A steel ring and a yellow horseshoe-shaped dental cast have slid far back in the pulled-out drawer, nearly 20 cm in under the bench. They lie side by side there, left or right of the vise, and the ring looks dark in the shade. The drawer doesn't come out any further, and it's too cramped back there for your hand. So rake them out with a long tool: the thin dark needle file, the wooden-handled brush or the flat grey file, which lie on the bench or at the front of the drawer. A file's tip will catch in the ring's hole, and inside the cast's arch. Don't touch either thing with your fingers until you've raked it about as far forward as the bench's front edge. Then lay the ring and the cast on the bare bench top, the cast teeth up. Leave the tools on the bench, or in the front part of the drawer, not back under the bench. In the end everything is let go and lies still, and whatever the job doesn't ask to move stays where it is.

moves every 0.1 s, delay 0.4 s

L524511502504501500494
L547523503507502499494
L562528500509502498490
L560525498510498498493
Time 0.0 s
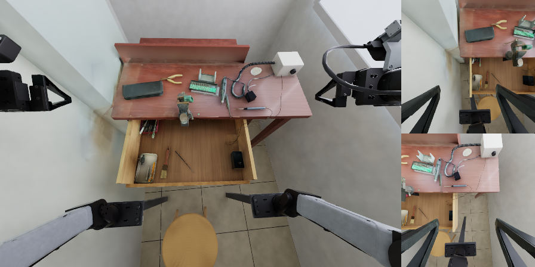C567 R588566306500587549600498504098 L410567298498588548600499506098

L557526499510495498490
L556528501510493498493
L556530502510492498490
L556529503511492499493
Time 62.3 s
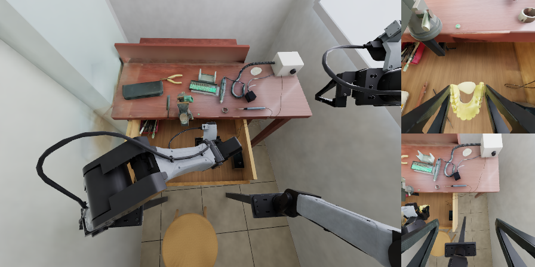C567 R588566306500587548600498504098 L510645307488572569599506510060

L510445550514497494490
L507450550513496494490
L504459553513496496490
L502471554511496498490
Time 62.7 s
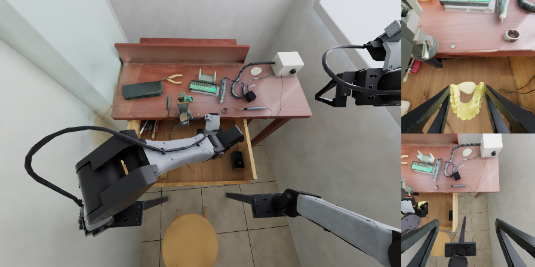C567 R588566306500587548600498504098 L512639314492572569600506505060

L502477552510496499490
L500479554511496499490
L501478553511496499490
L501477549511495499490
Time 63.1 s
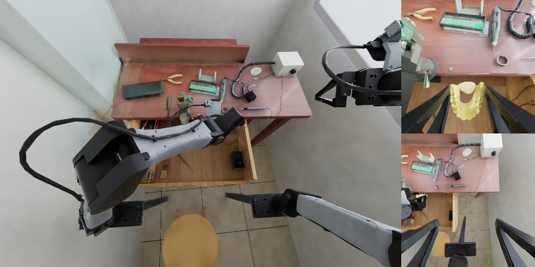C567 R588566306500587548600498504098 L514633327496570571600501505060

L501483539511495499490
L500486530511495499490
L500487524510495499490
L500486522510494499490
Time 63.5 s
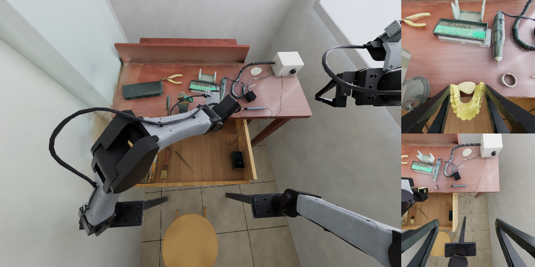C567 R588566306500587548600498504098 L514636340496571571600501504060

L498489520510494499490
L497492518509494499490
L495494516508494501490
L493497514507494501490
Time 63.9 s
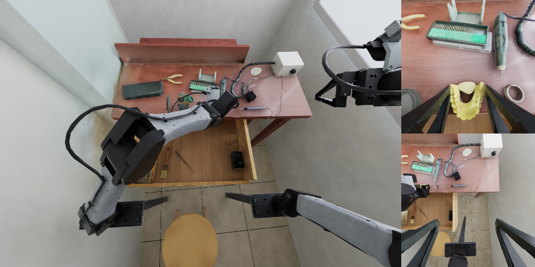C567 R588566306500587548600498504098 L514638344497570572600501503060

L493499514507494501490
L492502514507494502490
L491502512506493502490
L490501511505493502490
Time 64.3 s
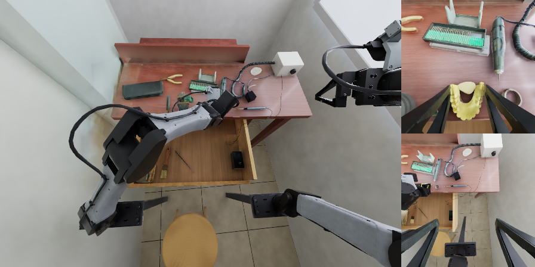C567 R588566306500587548600498504098 L516638345499568573600499503060

L490501510505493502490
L491501510505493502490
L491501510505493502490
L491501510505493502490
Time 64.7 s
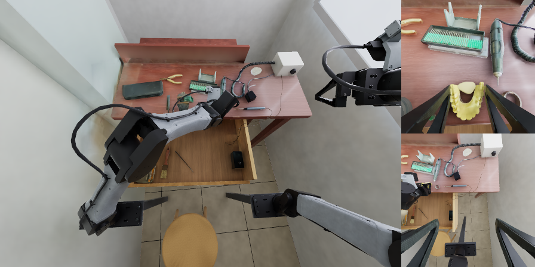C567 R588566306500587548600498504098 L516638346499567574600498503060

L491501509504494502490
L491501506503495502490
L492501504502496502490
L493501503501497502490
L494501503
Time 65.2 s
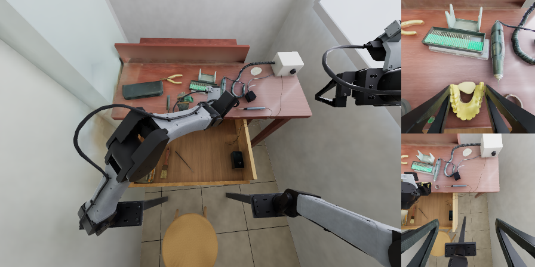C567 R588566306500587548600498504098 L516638348497565576600498505060

L495501502
L496501501
L497500501
L498500500
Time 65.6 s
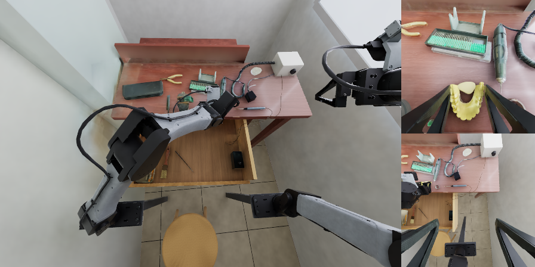C567 R588566306500587548600498504098 L515638348495564577600498508060

hold
hold
hold
L500500500500501500518
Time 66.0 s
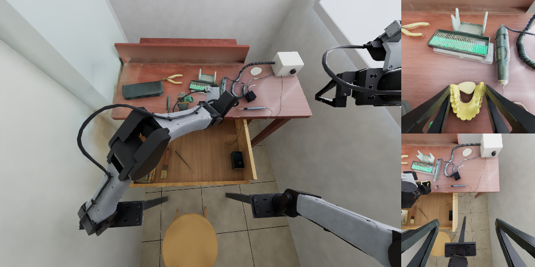C567 R588566306500587548600498504098 L514638349494563577600499509060

L500500500500501500518
L501499499500501500511
L505492498
L505492498
L505492498
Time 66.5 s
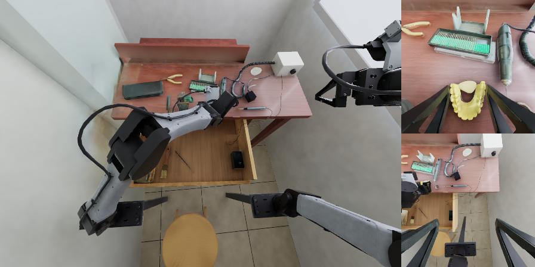C567 R588566306500587548600498504098 L513641349492564576600501510076

L506483493
L507473489
L508463485
L512454483502500497500
L519444481505500494500
L524434481507499491500
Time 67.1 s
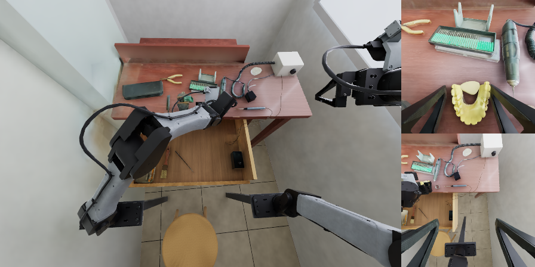C567 R588566306500587548600498504098 L512641348491565575600503509076

L525429484509498490500
L525426487510497489500
L522430492510497489500
L519435494510496489500
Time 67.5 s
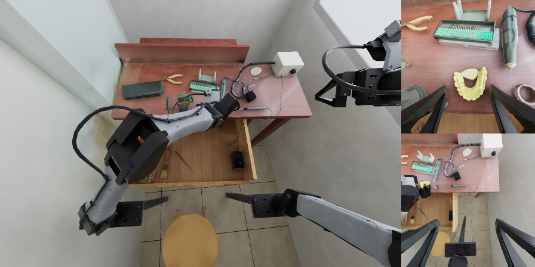C567 R588566306500587548600498504098 L513638340489569571599510506076

L516442498509496489500
L514448500509497489500
L513452502509497489500
L511455503509497490500
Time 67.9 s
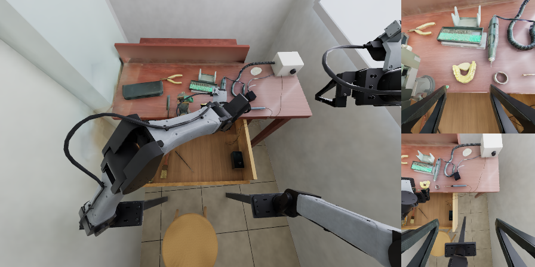C567 R588566306500587548600498504098 L517629334489569571599510506076

L510456503509498490500
L510457503508498490500
L510458503508498490500
L510458503508498491500
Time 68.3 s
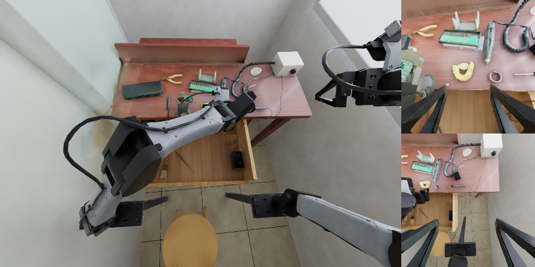C567 R588566306500587548600498504098 L518626333489569572599509507076

L509462503507498492500
L505474502505499494500
L501490501502499498500
L499503500
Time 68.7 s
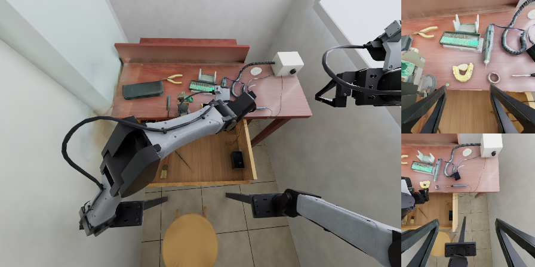C567 R588566306500587548600498504098 L519622334490567574600506508076

L500508500
L500508500
L500508500
L500507500
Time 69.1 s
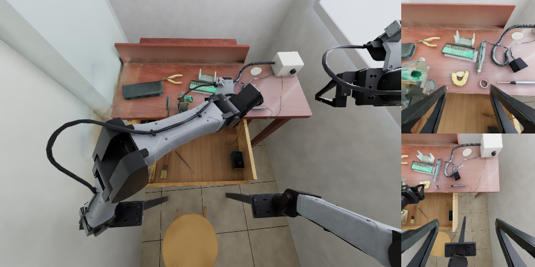C567 R588566306500587548600498504098 L521614335493563577600499509076

L500507500
L500507500
L501507500
L500507500
L500506500
L500506500
L500504500
L500502500
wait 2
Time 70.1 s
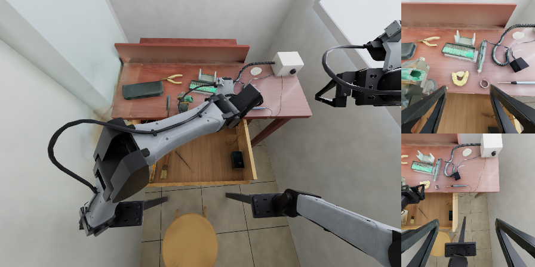C567 R588566306500587548600498504098 L521615335493563577600500509076

hold
hold
hold
hold
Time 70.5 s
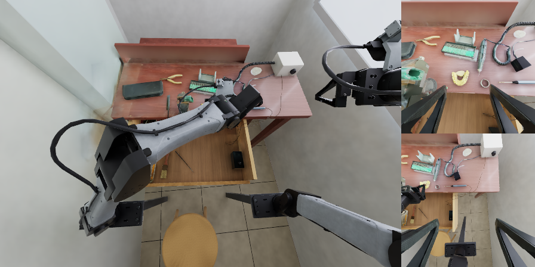C567 R588566306500587548600498504098 L521615334493564577600500509076

hold
hold
hold
hold
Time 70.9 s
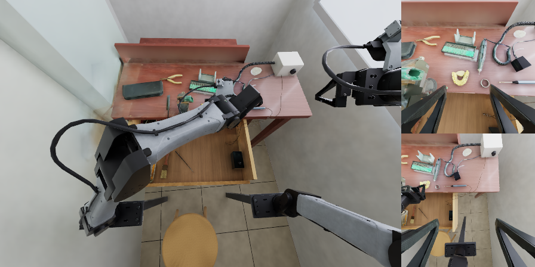C567 R588566306500587548600498504098 L521615334493564577600500509076

hold
hold
hold
hold
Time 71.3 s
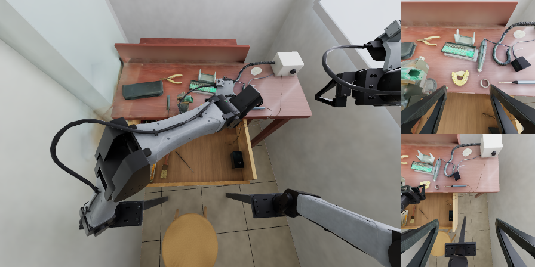C567 R588566306500587548600498504098 L521615335493564577600500509076

done
